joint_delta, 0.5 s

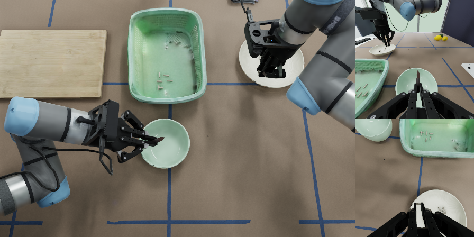R joints 50 -56 79 -75 126 -44, 595 -267 83, -1 10 -99, 99 12 0, 16. L joints -30 -123 -68 -181 -118 -5, 393 39 79, -2 -82 -58, -100 2 0, 11. Camera 189 -18 796, 35 -1 -94, -1 -100 1

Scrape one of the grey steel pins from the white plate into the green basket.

R396434641680491756484 L500500500500500500490
